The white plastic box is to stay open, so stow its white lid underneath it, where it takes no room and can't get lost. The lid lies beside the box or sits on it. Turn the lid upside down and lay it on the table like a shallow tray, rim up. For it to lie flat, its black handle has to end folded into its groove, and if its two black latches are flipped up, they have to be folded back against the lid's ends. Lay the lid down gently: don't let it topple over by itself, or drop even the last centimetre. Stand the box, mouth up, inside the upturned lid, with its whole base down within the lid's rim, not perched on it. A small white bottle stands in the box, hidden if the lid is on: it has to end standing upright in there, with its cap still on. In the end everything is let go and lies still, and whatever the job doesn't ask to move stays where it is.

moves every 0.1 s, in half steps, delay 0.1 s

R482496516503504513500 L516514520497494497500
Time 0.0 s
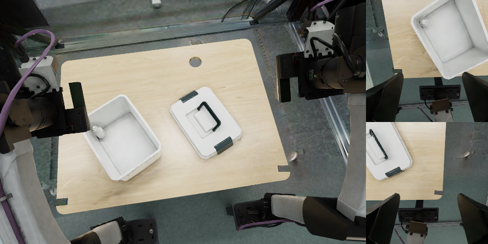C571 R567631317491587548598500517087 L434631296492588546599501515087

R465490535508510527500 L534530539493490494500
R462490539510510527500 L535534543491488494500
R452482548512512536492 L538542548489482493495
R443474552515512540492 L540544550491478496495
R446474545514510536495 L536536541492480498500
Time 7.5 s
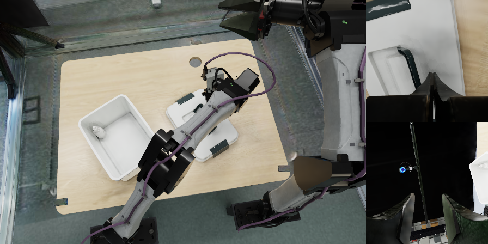C571 R519594345410518539516598491042 L525695332476588541592508538000

L508482510505500495500
L506486508
L506486508
L499482504503500497529
L494478499503500497529
L487474495503500497493
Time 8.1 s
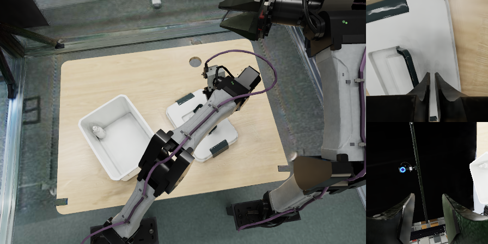C571 R519594345410518539516598491042 L525694333476588542592507538017

L480468489503500497473
L478456491505500495486
L478442497510500490500
L478442497512500491500
L476450497512502491500
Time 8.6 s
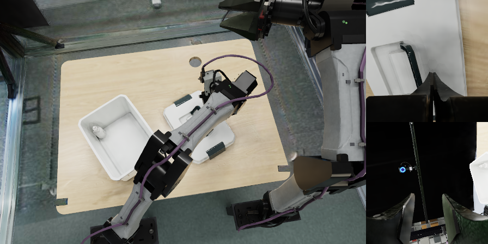C571 R519594345410518539516598491042 L521695328474588539592511538000

L485456505510502490500
L484462507510500490500
L482464508510500492500
L478466505510502492500
L483464510510502492500
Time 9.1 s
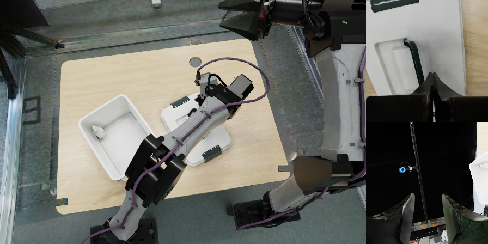C571 R519594345410518539516598491042 L518693325474588540592510538000

L485464511510502492500
L485466511510502492500
L482468508508502494500
L480466508508502494500
L485466511508502494500
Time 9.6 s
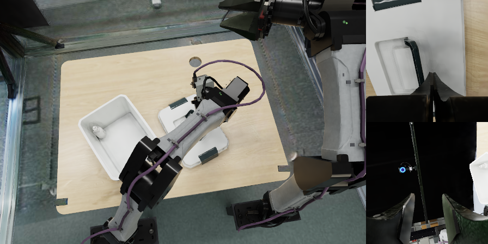C571 R519594344410518540516598491042 L516693323474588540592509538000

L487466511508502494500
L493466515508504492500
L493466515508504494500
L493466515508504494500
L495466513508502494500
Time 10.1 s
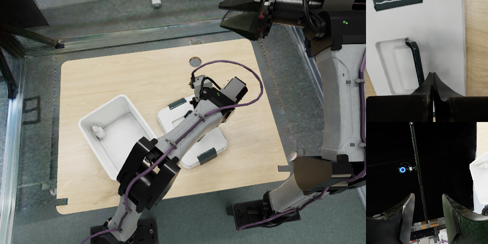C571 R519594344410518540516598491042 L515693323474588540592509538000

L495470511508502494500
L500480508505502495500
L503494503
L506504501
L506506499
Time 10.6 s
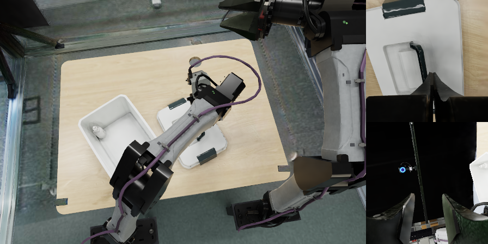C571 R519594344410518540516598491042 L513688325477587543592506538000

L504506499
L504506499
L504506499
L502506499
L502506499
L502504499
L502504499
L500504498
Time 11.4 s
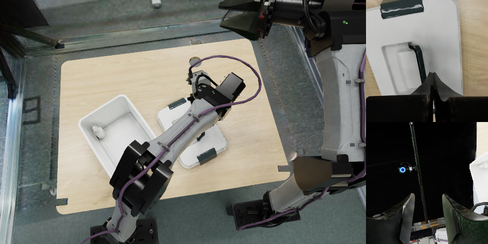C571 R519594344410518540516598491042 L514689325477587544593505537000

L500504500
L500504500
L500504500
L500504500
L500504500
hold
L507504504
L513504507498498501500
L513488507493490513500
L509466506488480524500
L493466486485476531529
L469478458481476539529
L448504441481480539527
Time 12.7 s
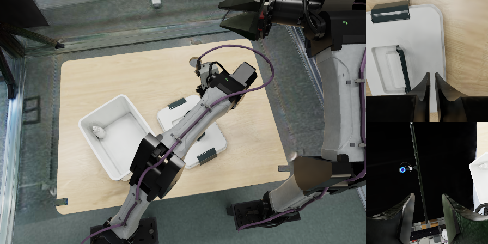C571 R519594344410518540516598491042 L519686329471587540590510543017

L446514449484484533507
L455520463492488525500
L463526475496492519500
L470528481496496516500
L479512491502498511500
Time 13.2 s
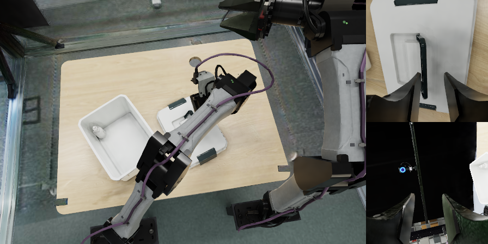C571 R519594344410518540516598491042 L513690322458586529584525548034

L488504499505498505500
L489502502507498506500
L487502501507498504500
L487502501507498504500
L487498501507498504500
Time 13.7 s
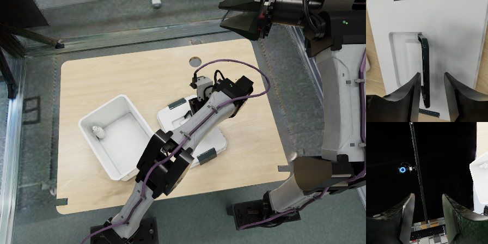C571 R519594344410518540516598491042 L512695321456586527583528547034

L490486506510498502466
L490480506510498502466
L492476506510498502482
L492476506510498502491
L492476506510498502491
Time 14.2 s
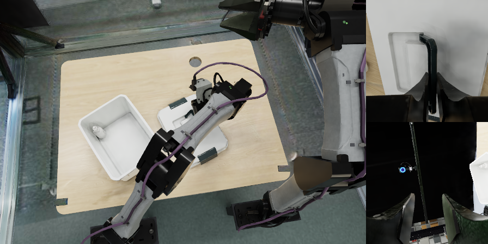C571 R519594344410518540516598491042 L512697320456586526583529547010

L492476506510498502491
L492476506510498502491
L495476505508498502491
L497478503506500501491
L498482501504500501492
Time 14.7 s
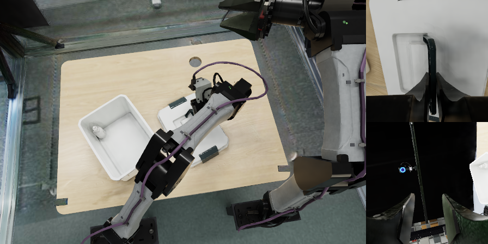C571 R519594344410518540516598491042 L511696321455584529583528549008

L499490498500500500494
L499496498498502500494
L499496496498502501494
L499496496
L499498496
L499498496
L499498496
L499498496
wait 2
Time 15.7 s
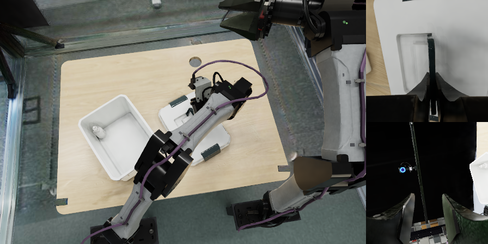C571 R519594344410518540516598491042 L510695321454584530582527550007

hold
hold
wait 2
L507498506507500485494
L512498509515500473494
L520500513521500462494
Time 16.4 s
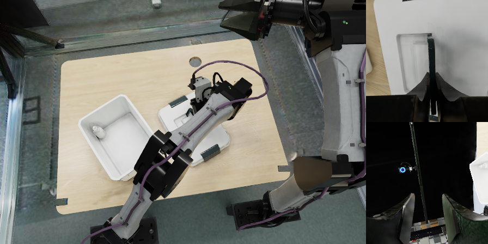C571 R519594344410518540516598491042 L510694321455584530583526549007

L532506522525500452494
L540514532528500449494
L543522537529498447494
L544522541529498445494
L547518544530498443494
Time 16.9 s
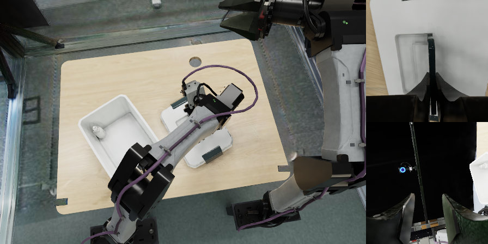C571 R519594344410518540516598491042 L511693319473587541586503550007

L551510547532500442494
L554504549535500438494
L556502550535500438494
L558498552535500436494
L554498549529500447494
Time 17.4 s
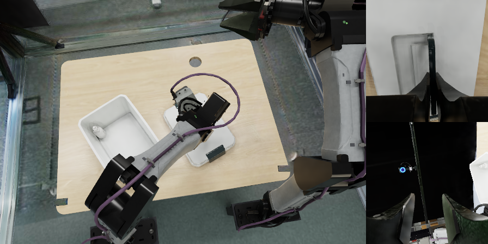C571 R519594344410518540516598491042 L513695320494585553584476549007

L547502544522500460494
L500500500500500500494
L500500500500500500494
hold
L506500510
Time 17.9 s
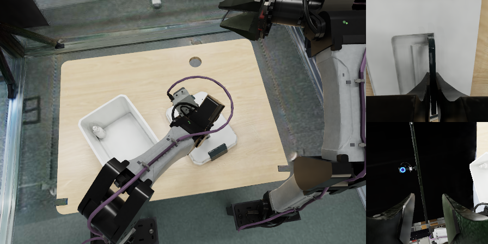C571 R519594344410518540516598491042 L514695321500583556582468548007

L509500512504500493494
L509500514504500493494
L516502518507500489494
L524502522510500484494
L529502525513500480494
L534504528514500476494
L536508529514500475494
L538508529515500473494
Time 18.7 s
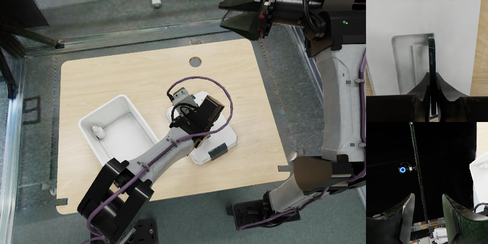C571 R519594344410518540516598491042 L515695321501581558581465547007

L533508524512500476514
L528508521509498479509
L525508518506498481507
L520512511504498484500
L519514508504498484500
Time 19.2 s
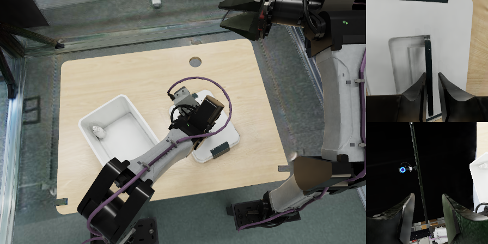C571 R519594344410518540516598491042 L517695324506578562579459545016

L519514508503498486500
L517512508501500488500
L505492503502500490510
L495474497501500494510
L478454487500500498507
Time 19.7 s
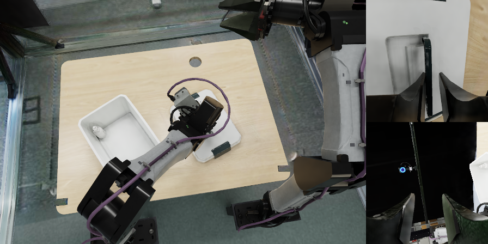C571 R519594344410518540516598491042 L519695324510577563577454545022

L467428484
L466436486493498513495
L474458490484498525495
L484480496475500537490
L484496498471498547493
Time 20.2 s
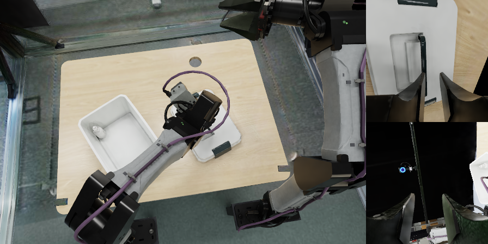C571 R519594344410518540516598491042 L518683324510577563576454545020

L476520490467498554490
L472528479464498559494
L469522476464498559488
L466512478466498560492
L461512475472498549500
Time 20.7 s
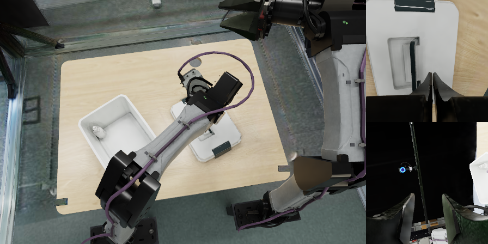C571 R519594344410518540516598491042 L521682328492586551583477551001

L458514470479498538500
L456514467485498531500
L467510476488500524500
L475508486494500519500
L480506489494500517500
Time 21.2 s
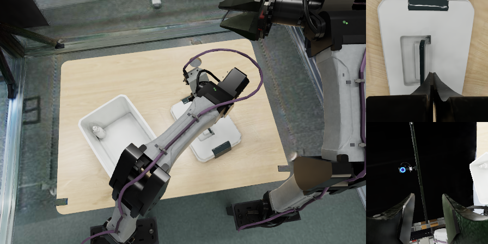C571 R519594344410518540516598491042 L518683326482588544584491553000

L484506490494500515500
L488506491495500511500
L490504491496502507500
L493502494
hold
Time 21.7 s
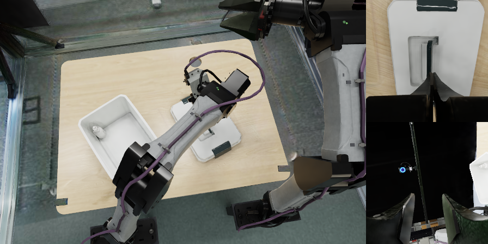C571 R519594344410518540516598491042 L516684325476587542585498553000

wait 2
L496510499498502501500
L494520499497502505500
L487526493497504505500
L482532490497504505500
L478536489
L482524496
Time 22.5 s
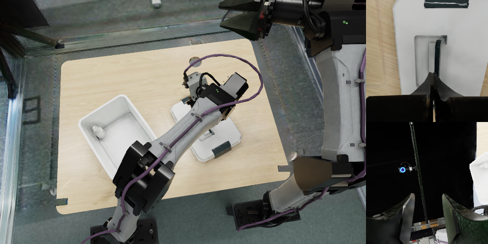C571 R519594344410518540516598491042 L513688322472588539585503553000

L487514503505502495500
L489506504508502494500
L490500506510500492500
L490496508510500490500
L491496510510500490500
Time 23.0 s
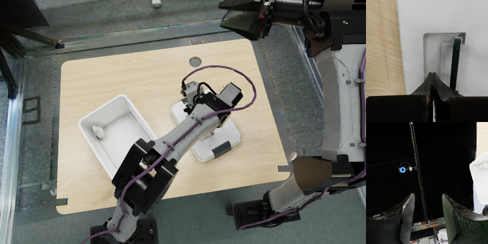C571 R519594344410518540516598491042 L511696319470588537585507551000

L491498512510500490500
L493502513510500490500
L497504514510500490500
L500504516510500490500
L500506516510500490500
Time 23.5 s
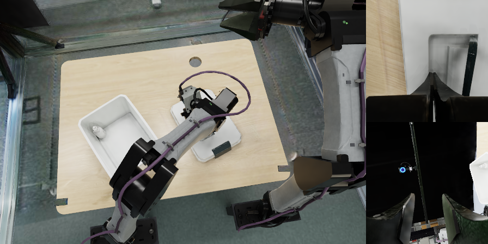C571 R519594344410518540516598491042 L509700318471588537585507552000

L499506514508500492500
L499504514508500494500
L497482512508500494500
L493458511508500492500
L487450503510500490519
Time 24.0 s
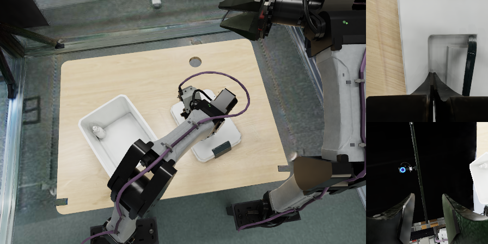C571 R519594344410518540516598491042 L509700318472588539586505551000

L482444500513500487519
L477444495516500485540
L475452494516500485540
L485466503513500487535
L496476509510500490515
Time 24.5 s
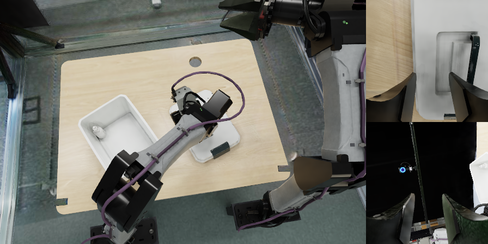C571 R519594344410518540516598491042 L505694315474587542586500552053

L503482513509500490500
L502484511508500492500
L502484511508500492500
L500484510508500494500
L500484508506500493500
